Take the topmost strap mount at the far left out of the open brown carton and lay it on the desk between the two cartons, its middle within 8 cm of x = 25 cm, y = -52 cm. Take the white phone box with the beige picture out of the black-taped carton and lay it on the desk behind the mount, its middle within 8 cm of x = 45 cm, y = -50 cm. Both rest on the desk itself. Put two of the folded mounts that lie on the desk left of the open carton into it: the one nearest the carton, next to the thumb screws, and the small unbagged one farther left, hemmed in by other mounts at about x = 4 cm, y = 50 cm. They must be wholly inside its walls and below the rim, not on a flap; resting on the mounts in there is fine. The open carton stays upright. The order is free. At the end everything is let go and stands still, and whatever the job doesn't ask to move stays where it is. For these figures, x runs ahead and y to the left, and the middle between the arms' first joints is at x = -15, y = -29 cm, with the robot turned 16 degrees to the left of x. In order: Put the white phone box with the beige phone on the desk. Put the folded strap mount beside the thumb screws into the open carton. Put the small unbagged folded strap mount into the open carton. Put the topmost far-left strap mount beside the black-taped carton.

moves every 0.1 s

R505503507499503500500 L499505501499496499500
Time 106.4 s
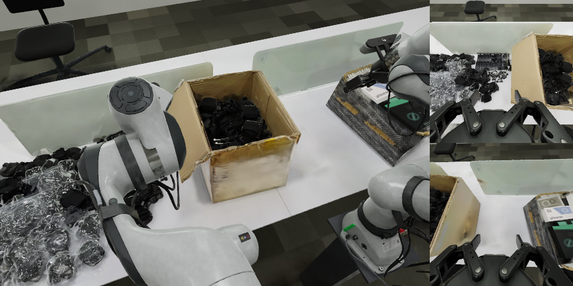C551 R621652434484588544594500534089e655607287 L452649374484586548594498534089e516609236

R511506514497507501500 L497510501499493498500
R522513530495514502500 L493523503497483495500
R533517545493520502500 L489533504496475493500
R540520557491524502500 L485542506494469492500
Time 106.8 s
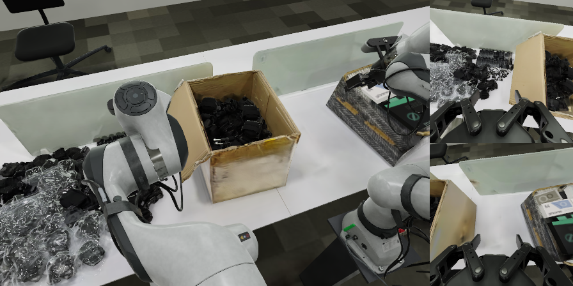C551 R626656439486589543597504522089e652602292 L452655374483588544588494548089e517607239

R543521563489525502500 L483546507494466491500
R544522566489526502495 L482547508494465490495
R543521567489526502495 L482546508494465490495
R542521566489526502493 L482545509494465490494
